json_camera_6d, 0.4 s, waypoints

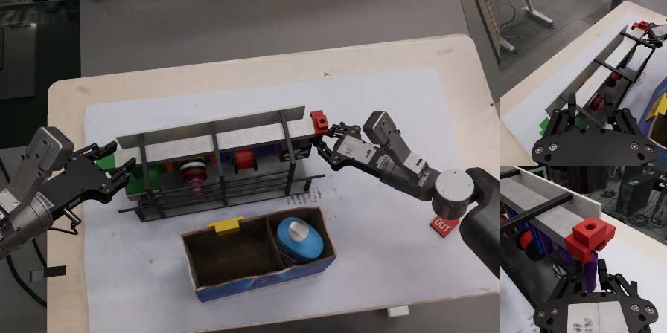R 131 -56 987, -80 -42 43, 56 -78 29, 18. L -197 -12 786, 59 -49 64, 76 61 -23, 33. Camera 1030, 0 -36 -93
{"right": {"position": [0.131, -0.056, 0.987], "rotation": [-0.209, -0.474, -0.855, 0.558, -0.776, 0.294], "gripper": 0.018}, "left": {"position": [-0.197, -0.012, 0.786], "rotation": [0.278, -0.621, -0.733, 0.756, 0.612, -0.232], "gripper": 0.033}}

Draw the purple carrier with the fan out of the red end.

{"right": {"position": [0.131, -0.056, 0.988], "rotation": [-0.209, -0.478, -0.853, 0.558, -0.775, 0.297], "gripper": 0.000}, "left": {"position": [-0.197, -0.012, 0.785], "rotation": [0.278, -0.621, -0.733, 0.756, 0.612, -0.232], "gripper": 0.032}}
